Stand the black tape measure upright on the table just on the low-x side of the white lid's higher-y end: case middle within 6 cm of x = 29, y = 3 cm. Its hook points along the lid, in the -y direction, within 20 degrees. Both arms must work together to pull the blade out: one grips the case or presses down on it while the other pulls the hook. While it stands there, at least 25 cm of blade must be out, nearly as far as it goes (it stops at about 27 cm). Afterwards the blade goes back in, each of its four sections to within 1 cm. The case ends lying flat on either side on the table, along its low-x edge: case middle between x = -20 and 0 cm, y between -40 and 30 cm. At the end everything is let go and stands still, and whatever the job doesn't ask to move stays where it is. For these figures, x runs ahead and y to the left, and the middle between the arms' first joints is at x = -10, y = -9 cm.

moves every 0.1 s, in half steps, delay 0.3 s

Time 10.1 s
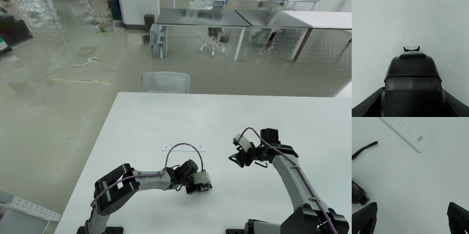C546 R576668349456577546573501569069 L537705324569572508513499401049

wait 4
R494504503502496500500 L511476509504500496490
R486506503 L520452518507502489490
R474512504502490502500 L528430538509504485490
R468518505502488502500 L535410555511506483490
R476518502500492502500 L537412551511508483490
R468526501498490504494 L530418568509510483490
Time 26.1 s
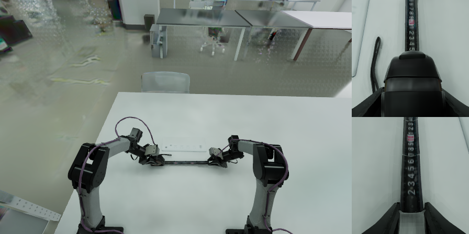C546 R553712359422563501502502600023 L475705361570571498498499400049

R405488537515502507490 L502502496
R397484539517502511490 L502502496
R398482543519504512490 L502502496
R398478545519504512490 L500502496
R394476544517504512490
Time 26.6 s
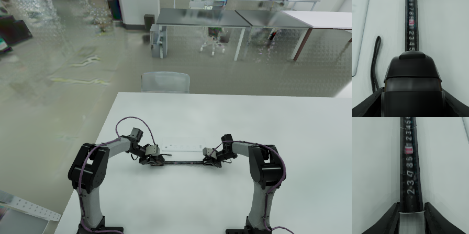C546 R543713360426568502504502600023 L475705361569572499499499400049

R391474540517504512490 L500502496
R395474538515504515490 L500502496
R393476534513504515490 L502502496
R390476530511502515490 L502502496
R394478528509502515490
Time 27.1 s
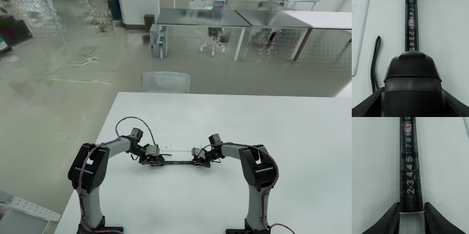C546 R527713360427568503505502600023 L475705361569572499499500400049

R390480524507500515490
R383484521505498516490
R391486518503496516490
R391488514501496516490
R396490509501494516490
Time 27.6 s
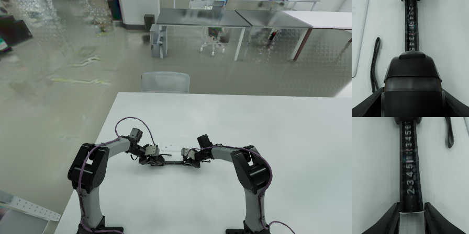C546 R512713360428569504506501600023 L475705361570571498497500400049

R410490508501494516490
R416490506501494516490
R422490503499494516490
R426490503499494516490
R428490503499494516490
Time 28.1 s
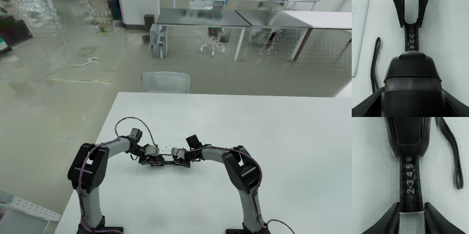C546 R500713360428569504506501600023 L475705361570571498498500400049

R434490502499494516490
R436490502499494516490
R444490501499494516490
R446490501499492516490
R444490499499492516490
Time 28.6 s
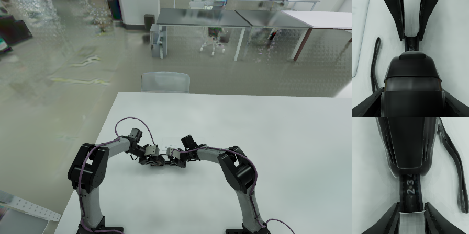C546 R494713361428570504506501600023 L475705361570571498498500400049

R440492497499492516490
R442490497499492516490
R447490497499492516490
R452490498499490516490
R456492498499490516490
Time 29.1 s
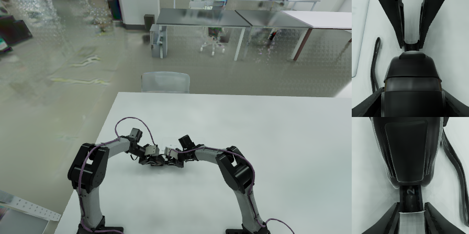C546 R491713361428570504506501600023 L475705361570571498498500400049

R456490498499490516490
R458490498499492516490
R457492496499492516490
R464490497499492514490
R474490496501492514490
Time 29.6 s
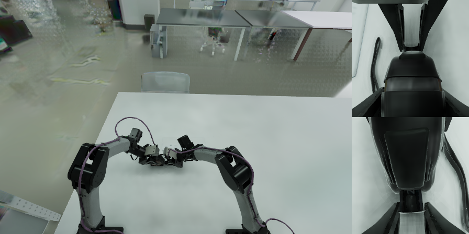C546 R490713361428570504506501600023 L475705361570571498498500400049

R480490496501492512490
R480490496501494512490
R480490498501494510490
R480490498501494510490
R480490498501494510490
R480490498501494510490
R480490496501494510490
R480490496501494512490
R480490496501494512490
R480490496501494510490
R480490498501494510524
R480490498501494510524
R480490496501494510521
R478492478493492511500
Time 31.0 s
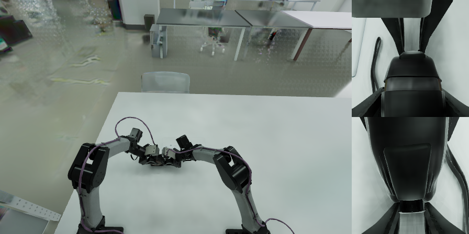C546 R488713361427569503506501600025 L475705361570571498498499400049

R480492478493492511500
R480492476493492511500
R498480476493492511500 L501482510506500497490
R518468476491492511500 L506466520512500497490
R544456472491496509500 L506446524514498497490
R568442470489500507500 L509426529516498495490
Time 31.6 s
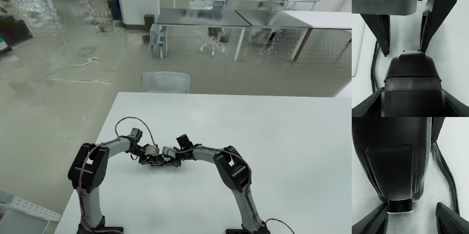C546 R488713364427568506506497600046 L475705361570571498498499400049

R577438467486504503500 L509416533518498494490
R585436466484510501500 L516402543527498491490
R590448450478514498500 L527390554541498488490
R597464437471516495500 L532378565553496485490
R577480441471512495500 L534376567555498485490
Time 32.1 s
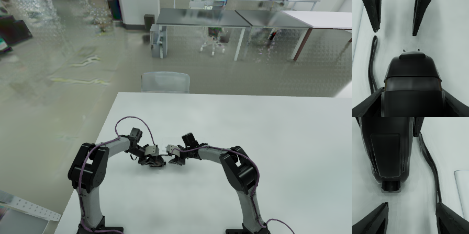C546 R496705366425565513509490599046 L473705359568573495499494400049

R553494445470508497505 L534378569555500481490
R559498440467510495505 L544374564562500478490
R553506437467508495500 L544376564562500476490
R543502438467506495500 L544374566560502474490
R529502447470504497500 L545374574558504473490
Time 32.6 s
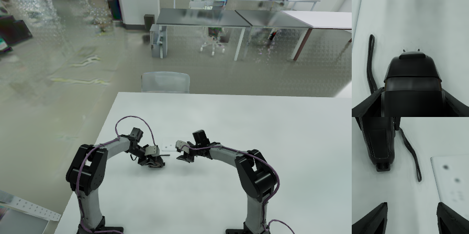C546 R507698365426565520516488598051 L473704358564577497501495400049

R521510444468502497500 L539376581558502473490
R521510444468502499500 L539376579556502473490
R519510444470502499500 L539378577556502473490
R517508448472500499500 L537382573554504473490
R542496454474506496500 L545390558558504477490
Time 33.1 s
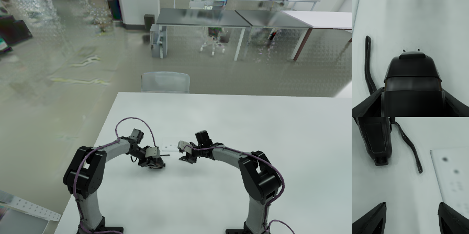C546 R510698364428566521518489598051 L474703357564577500502498400049

R565488460478514496500 L552404541558504479490
R561490468484514495500 L545430528549502484490
R564486472485514493500 L540462494541500490490
R566488474487516491500 L534482475538498495490
R579488469485518489500 L536486459540496498490
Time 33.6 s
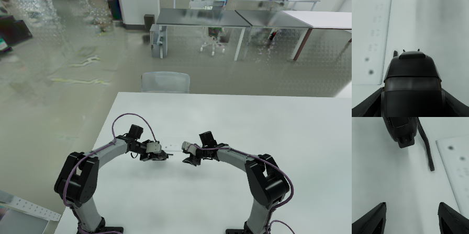C546 R517695360429567519523497597051 L479690361570570514501519402049

R570494472487516491500 L532474481540494496490
R570492476487516489505 L533466491546492494490
R574496471487518487505 L535466493550490493490
R586494470485520487500 L536470479552488495490
R570498472487516487500 L533468493546490494490
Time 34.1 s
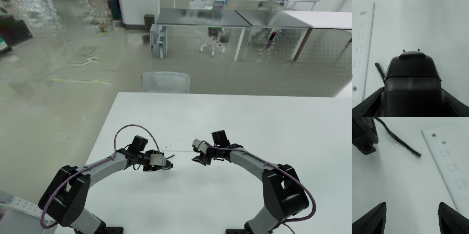C546 R530687358432568527535498594053 L486690345570569517495528404049

R566500474487514489500 L536464497547488492490
R566504470485514487500 L538462499551486491490
R574500469485516487500 L539462486555486491490
R560502472487512489500 L536458499549488488490
R550502471489508489500 L537454505549486486490
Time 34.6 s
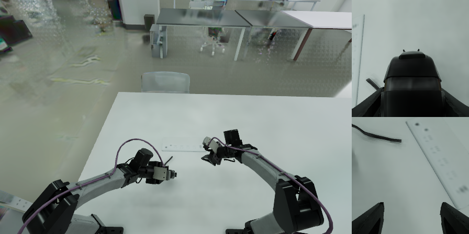C546 R543682356438570534547499588055 L490692332567570525492541409049

R546504474487506489500 L541450504553482483490
R552500475489508489500 L545448490557482483490
R542500480491506491500 L544446496549486482490
R535496483493504491505 L542442502548482480490
R531494483493504493505 L544440502550482477490
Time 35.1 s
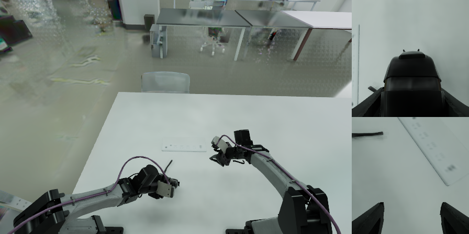C546 R555679354443573537555500583055 L495694317565568532484554417049

R533494485493506493500 L547442488554482477490
R527494490493504493500 L542444494544484474490
R515496491495500492500 L542446498542482474490
R507500493495498494500 L544452496542480476490
R505504491495498494500 L547458482546482478490
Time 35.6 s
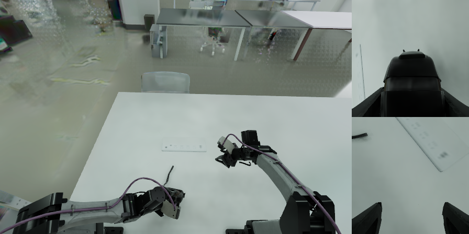C546 R561677353446575539560501580060 L502695303567564537475566429049

R505504491495498494500 L545458484538484476490
R505504491495498494500 L547452488538482472490
R505504491495498494500 L551444485537482470490
R505502493495498494500 L558442479539482468490
R504500498 L568438470533486463490
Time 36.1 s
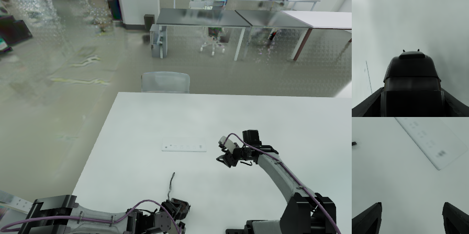C546 R561677352447575539560501580060 L506697292567561542469575442049

L568430480528484457490
R500504500 L563430490524482458490
R500506500 L545442510521480462490
R500506500 L532454523519478468490
R498506502 L521464532518478472490
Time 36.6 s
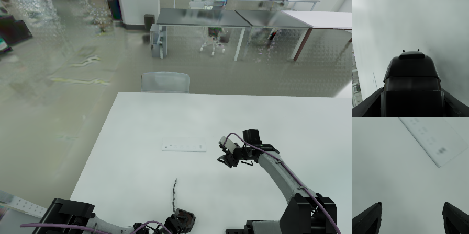C546 R562676352449577538559500581060 L512699280570555545466582454049

R498504502 L517468531516478476490
R500504502 L515468529514480477490
L515470529514480477490
L513472529514480477490
L513476529514480479490
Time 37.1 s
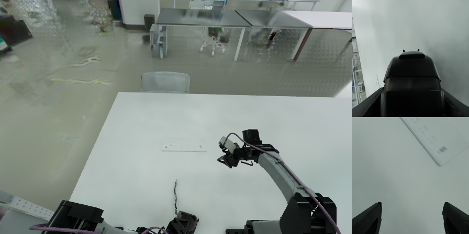C546 R562677351449577537559500581060 L514701279570554547466583456049

L513472529514480477490
L515466529514480475490
L514462527514480475490
L515458529514480473490
L515460529514480473490
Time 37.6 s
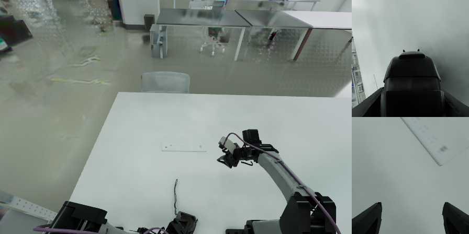C546 R562677351449577537559501581060 L513703280569555547463582457049

L515460529514480473490
L514460527514482475490
L512460523512484477490
L510462519508486479490
L507468515506490481490
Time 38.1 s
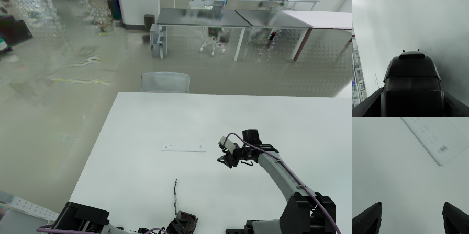C546 R562677352449577537559501581060 L514703281569553550467584458049

L507476511505492486490
L505482508501496490490
L504490504499498494490
L502496500
hold
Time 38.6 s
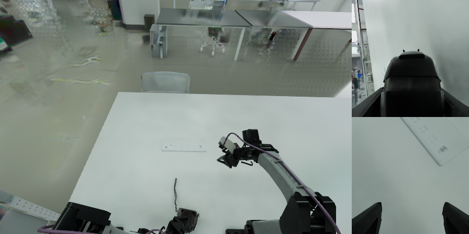C546 R562677352449577537559501581060 L515699283570544556476588460049

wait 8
R495506484 L504508498
R489514469500502498500 L504518498498500496490
R481526444498506498488 L506524497
R475532422496508496487 L506530497
R475530422495508494492 L506524497
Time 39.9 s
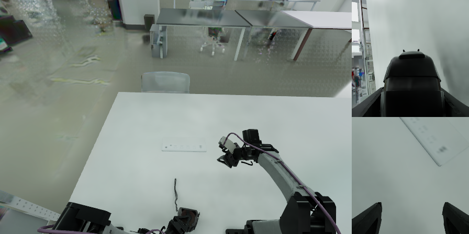C546 R562677351449577538559500581060 L515698283570543557478589460049

R477532424495512492489 L508514497497500494490
R481538425493516493489 L508510497497500492490
R480544417491516493494 L508510497497500494490
R491534441493516493500 L506510497
R493534442493518493489 L502514498
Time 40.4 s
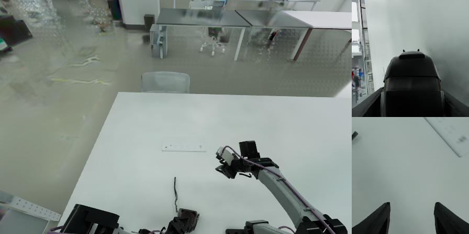C546 R556683336451579537561501579037 L515703283570543557478589460049

R492538438493520493489 L500520500500500500490
R487546423493520491494 L496526500500500504490
R487546419493522491489 L496522500
R491546422495526490489 L498514500
R495548428493528491494 L500510500
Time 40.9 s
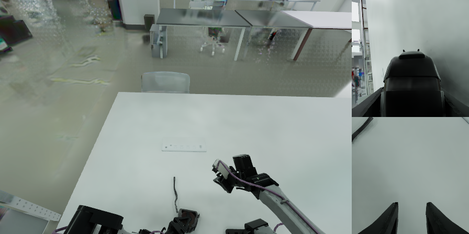C546 R552688324454581537565502576027 L515705283570543556478589460049

R495548428495528490492 L500510500
R494548430495526492492 L500510500
R498544438497524492500 L500510500
R493542446500522496494 L500510500
R484538455502520500494 L498510498
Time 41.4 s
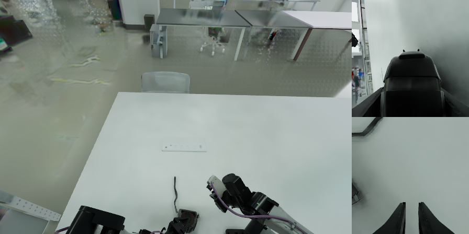C546 R543694305457583536566502575007 L515706283570543557478589460049

R487532469502518500500 L498510498
R488532483504518504500 L498510498
R489532491507516505500 L496508500
R487534489507512505500 L496508498
R492524497507510505500 L496508498
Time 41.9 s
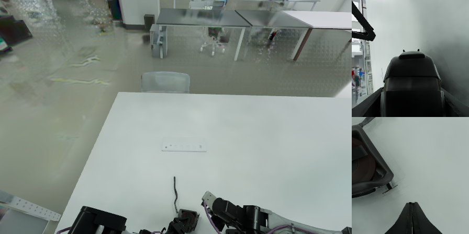C546 R538700293458584534567503574000 L516706283570542557479589460049

R498520502508510503500 L496508498
R504520504508508499500 L496508500
R508524501508506497500 L496508500
R508522501508504495500 L496508498
R510524501508504495500 L498508498
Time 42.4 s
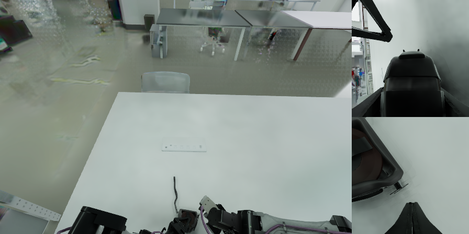C546 R536705289458584534568504574000 L516706283570542557479589460049

R510522501508504495500 L498508498
R512524501508504495500 L496508500
R512520503508504497500 L498508498
R511514507508504497500 L498508498
R511508509508504499500 L498508498
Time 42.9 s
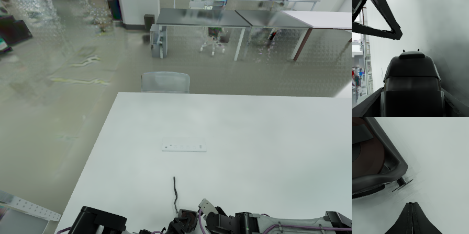C546 R536708288460586533567502574000 L516706283570542557479589460049

R509506509508504499500 L498508498
R509506509508504499500 L496508500
R509506509508504499500 L496506500
R509506507506504499500 L496506500
R507502505 L496506500
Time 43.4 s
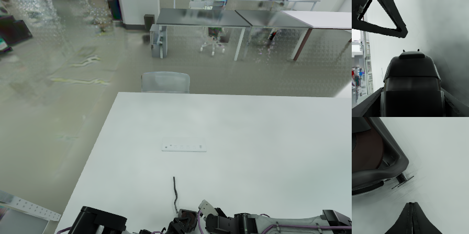C546 R537710287461586534567501574000 L516706283570542557479589460049

R502500504 L496506500
L496506500
L496506500
L496506500
L496506500
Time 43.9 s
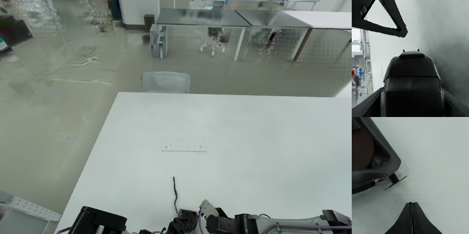C546 R538710289462585537569499573000 L516706283570542557479589460049

L496506500
L498506500
L498504500
L498504500
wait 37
R486504503
R476508506
R473506509
R467498509
R461488510503500510500
R463484509503500510500
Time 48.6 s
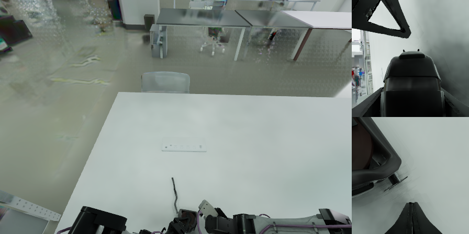C546 R537714288466587536568497573000 L516706283570542557479589460049

R463482509503500510500
R459478512503500512500
R463480509503500510500
R465480509501500508500
R465480509501500508500
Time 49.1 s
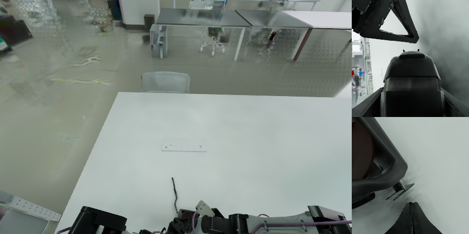C546 R534715289465587536568497573000 L516706283570542557479589460049

R467480509501500508500
R471482509503500508500
R473480509503502510500
R473478509503502510500
R473478509503502512500
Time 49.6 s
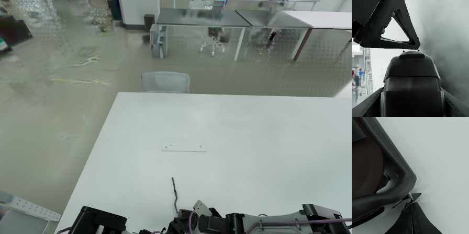C546 R532715289466587535568497573000 L516706283570542557479589460049

R473478510503502512500
R473478509503502512500
R475480508503502510500
R481484508503502508500
R488492505
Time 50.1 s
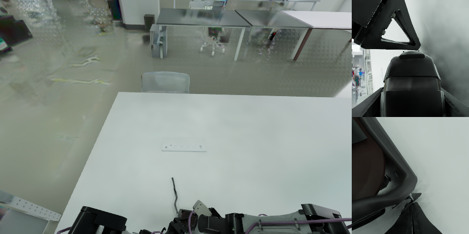C546 R531714289465587535568497573000 L516706283570542557479589460049

R490492505
R490492505
R490492505
R490492505
R490492505
R490492505
R490492505
R492494505
R492494505
R492494505
R492494505
R492494505
R492494503
R492494503
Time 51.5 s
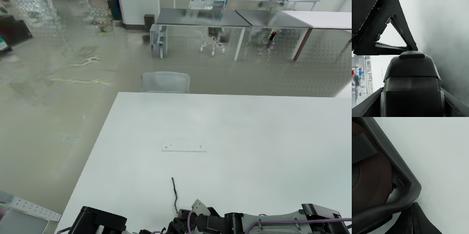C546 R530713290464586536568498573000 L516706283570542557479589459049

R492494503
R481468508504498522500
R467442513505498538500
R490434523507494533514
R512440525508488521508 L502502496
R554472519499484494515 L503502494500504502514
R603530505488480457508 L504502496500504502505
R623570487478476438506 L502502496
R622574477470478438515 L514472501501498488504
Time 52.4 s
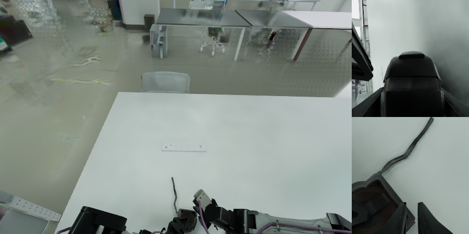C546 R524692301442565549571511569011 L515706283570542558480589459049

R614566472465480447515 L514472499499500488500
R604554473464484455509 L512474501499498488500
R580562455460482461500 L512476501499498488500
R568558452459480470513 L512478499499498488507
R562554456457482474513 L512478499497498488507
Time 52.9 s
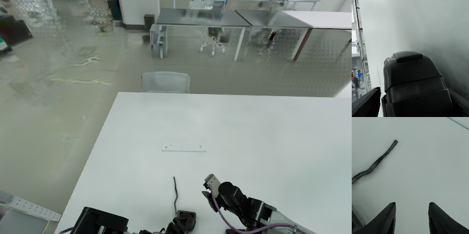C546 R541685315455568558577497563032 L514709283568546556473588461061

R563544466458488480507 L510480499497498490500
R553536467456486484510 L510484499497500490508
R545538466455486488510 L510484497497500490508
R536542459453484490511 L508486497497500492510
R526546451453484494506 L506490497497500494506
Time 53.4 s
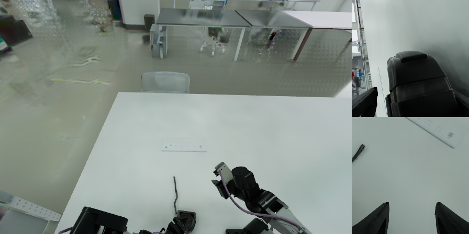C546 R553677325464569563581490557049 L514708283569545557474588461070

R506560433451480496500 L491492491497498494500
R493570420452480500500 L476492482
R486576413452480500500 L461492473499496494500
R486578413452482500500 L453490468502494496500
R486578413452484500500 L450484476504492498500
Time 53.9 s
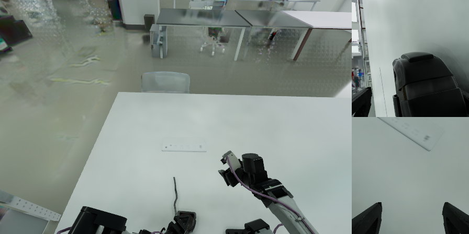C546 R561672333469571563583487555059 L514707282570545556476588459079

R486576415452484502500 L449476489506488499500
R491574419454486502500 L456454500508486497500
R493568426458488500500 L461442508508484499500
R498556436464492499500 L463428513510486503500
R502540452472496497500 L465424513512486505500
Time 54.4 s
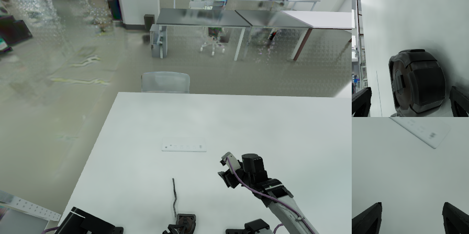C546 R559675330466574558580491559059 L508704272574545551476587457079

R505528463480498498500 L473428510512488505500
R505520471486500497500 L475438510512488505500
R506514479490500497500 L475452514513488507500
R505506489494502497500 L477456514515490507500
R504500496 L481458514512490505500
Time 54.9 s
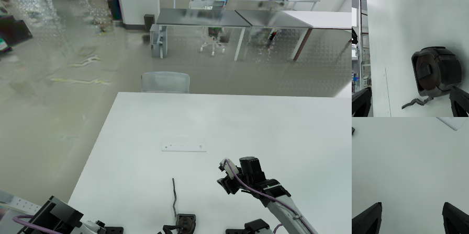C546 R559681323463581546578499563059 L505690271574544551479587455079

L485464513512490503500
R500496504 L489466513512490501500
R501494506 L489466513512490499500
R501494506 L491462513512490497500
R503494506 L493458513510490497500
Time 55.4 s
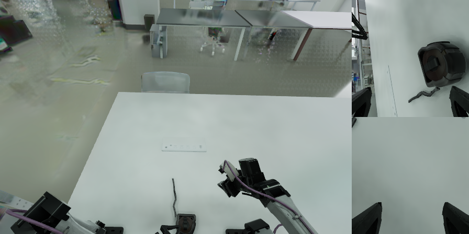C546 R559683321464583543578501563059 L502686270572547552475586456079

R501494506 L495456512510490495500
R501494506 L493460511510490495500
R499494506 L493468513510492495500
R498494504 L495472512512492497500
R498494504 L497474514510490495500
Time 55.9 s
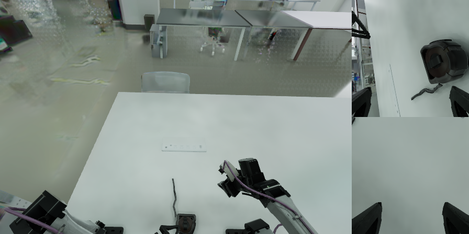C546 R559683321465583543578500562059 L501683270571547552474586457079

R498494504 L497476514510490497500
R498494504 L497474514510490495500
R498496504 L499474514510492495500
L499478512510492495500
L497484510508494497500
